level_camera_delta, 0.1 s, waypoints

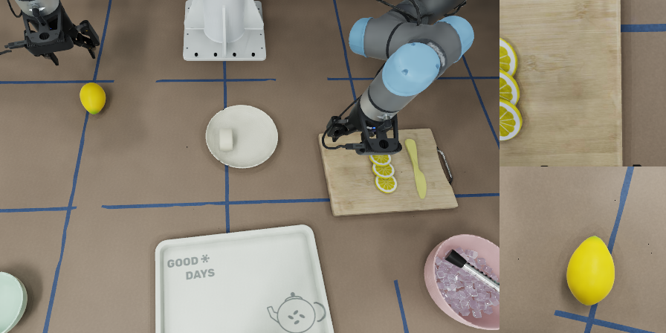R -418 662 592, -3 100 6, -96 -1 -29, 87. L 283 698 401, 0 99 13, -100 0 -4, 72. Camera 801, 4 91 41, 100 -5 0

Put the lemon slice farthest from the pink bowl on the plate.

R500500500500500500501 L596495492496500500507
